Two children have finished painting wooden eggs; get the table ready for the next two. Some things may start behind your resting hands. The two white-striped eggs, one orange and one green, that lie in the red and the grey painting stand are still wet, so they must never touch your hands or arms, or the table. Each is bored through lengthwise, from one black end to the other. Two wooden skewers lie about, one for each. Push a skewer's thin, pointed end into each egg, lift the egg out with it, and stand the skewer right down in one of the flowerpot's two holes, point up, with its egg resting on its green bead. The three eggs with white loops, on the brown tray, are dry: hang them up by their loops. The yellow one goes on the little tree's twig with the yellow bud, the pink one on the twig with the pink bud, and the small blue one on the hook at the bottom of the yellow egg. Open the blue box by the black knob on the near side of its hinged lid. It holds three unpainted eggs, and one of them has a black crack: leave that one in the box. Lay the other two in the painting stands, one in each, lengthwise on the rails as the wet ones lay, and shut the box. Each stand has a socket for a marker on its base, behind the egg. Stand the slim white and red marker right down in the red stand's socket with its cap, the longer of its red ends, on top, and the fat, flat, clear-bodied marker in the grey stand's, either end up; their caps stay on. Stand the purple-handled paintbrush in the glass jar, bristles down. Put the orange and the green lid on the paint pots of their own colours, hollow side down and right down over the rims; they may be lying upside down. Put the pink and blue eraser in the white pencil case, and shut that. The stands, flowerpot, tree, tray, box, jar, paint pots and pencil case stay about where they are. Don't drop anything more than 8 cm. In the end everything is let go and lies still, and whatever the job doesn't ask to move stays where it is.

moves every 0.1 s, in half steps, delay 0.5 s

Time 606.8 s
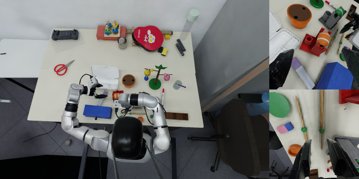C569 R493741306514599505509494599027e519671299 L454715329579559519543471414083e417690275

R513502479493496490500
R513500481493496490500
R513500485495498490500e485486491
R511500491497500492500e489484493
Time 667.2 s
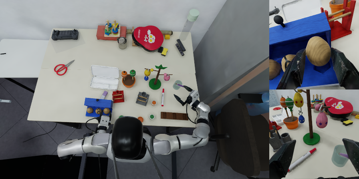C569 R564715332434519572574501568082e577684261 L454736304507528596596524486041e414696246

hold
L517500485496514500490
L532500470492530501490
L550502466490542501490
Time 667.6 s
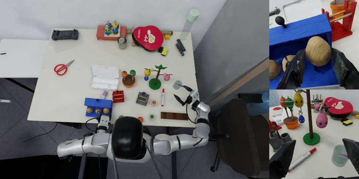C569 R564715332434519572574501568082e577684261 L454736304506528596596523487041e413695246

L558502472488544501490
L563502483488544501490
L562502492486544505490
L558504500484542507490
L554506502485542511490
L549504509485542513490
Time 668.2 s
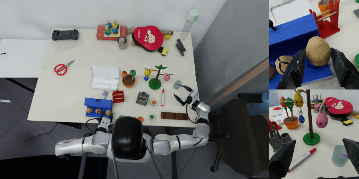C569 R564715332434519572574501568082e577684261 L461736300525533591592523467041e413691248

L543502511485540515490
L533500514483538519490
L527500516483538521490
L517498519482536525490
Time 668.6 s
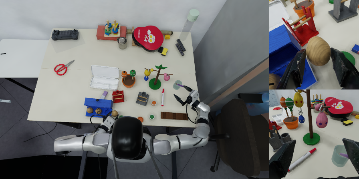C569 R564715332434519572574501568082e577684261 L471736299546540579578523442041e412688253

L511496519482532527490
L502494522480530532490
L496494524480528532490
L488492527480526534490
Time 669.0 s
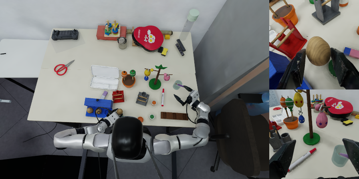C569 R564715332434519572574501568082e577684261 L477735302558549565561526425041e412685258

L480492530481522537490
L474488534481518539490
L470488534481514541490
L464488535479510544490
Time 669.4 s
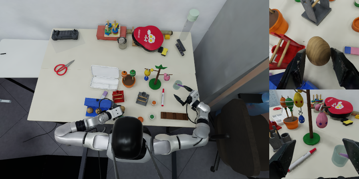C569 R564715332434519572574501568082e577684261 L481733306562565544536526411041e414685265

L465484539483510543490
L463482541483506543490
L465480541485504543490
L469478540487502545490
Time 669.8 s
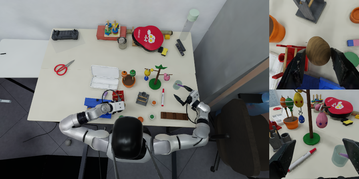C569 R564715332434519572574501568082e577684261 L480730309554578530518524405041e416687275

L469478540489502545490
L473478538491500545490
L475482538493498543490
L484486527498496528490
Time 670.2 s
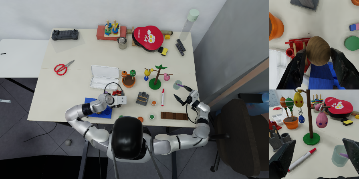C569 R564715332434519572574501568082e577684261 L476727314535592516502517401041e423682286

L486488529502494530490
L492488529504496530490
L496486530506498526490
L494490527506494522490
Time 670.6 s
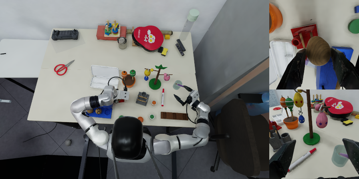C569 R564715332434519572574501568082e577684261 L472724319509599508493509401041e432674294

L498492524507496520490
L504494526510496521490e549476510
L502494526509494519490e547476507
L501492520507494512490
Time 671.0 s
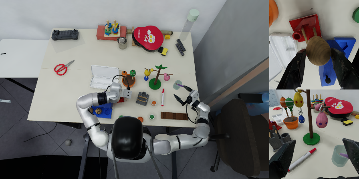C569 R564715332434519572574501568082e577684261 L471724321490599505490504401041e440670298

L499490516506494504490
L503484516508496499490
L505482516508496497490
L507482516508496497490
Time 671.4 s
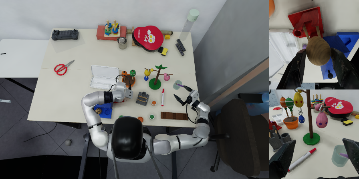C569 R564715332434519572574501568082e577684261 L470726323476597506489503401041e446669300

L507480516508496497490
L505486512506498498490
L504492506
L502496502
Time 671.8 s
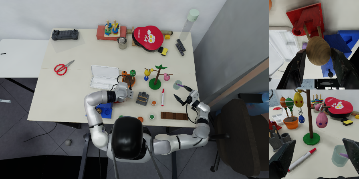C569 R564715332434519572574501568082e577684261 L469727324472596505489502401041e449667301

L502496502
hold
hold
hold
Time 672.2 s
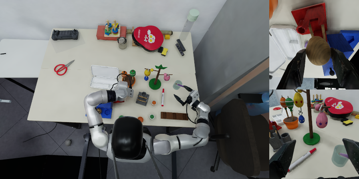C569 R564715332434519572574501568082e577684261 L470725325472596508491505401041e450666300

hold
L500506500
L500512500
L500518500500498498490
